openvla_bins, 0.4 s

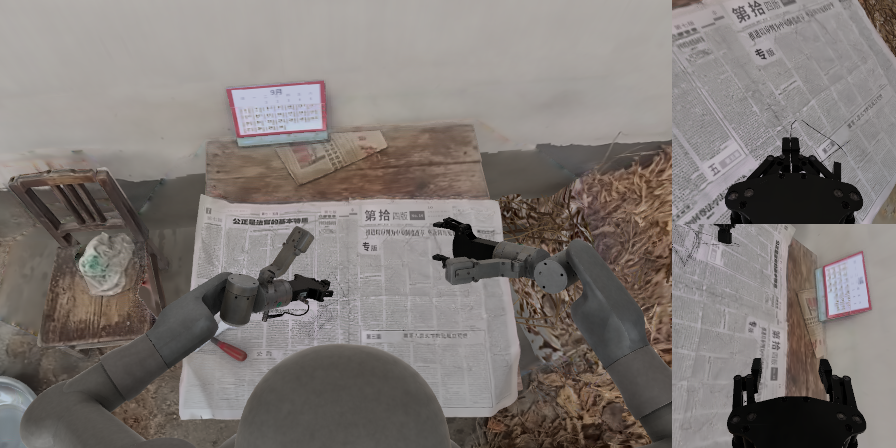R 215 36 1127, -68 -17 71, -4 -96 -27, 62. L -25 135 1231, 61 -3 79, 75 35 -57, 1. Camera 1293, -1 -44 -90

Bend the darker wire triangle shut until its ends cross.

128 128 128 128 128 128 231 152 152 132 123 103 155 0
